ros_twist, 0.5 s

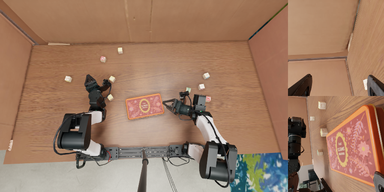R 255 -140 112, 36 85 -39, -8 -39 -92, 86. L 423 304 139, 90 41 -12, -12 -4 -99, 59. Camera 65 1 932, 29 -1 -96, -4 -100 0

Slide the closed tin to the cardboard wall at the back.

right_twist: {linear: {x: -0.086, y: 0.098, z: 0.004}, angular: {x: -0.66, y: 0.08, z: 0.18}}
right_gripper: {position: 0.086}
left_twist: {linear: {x: 0.000, y: 0.000, z: 0.000}, angular: {x: 0.00, y: 0.00, z: 0.00}}
left_gripper: {position: 0.060}
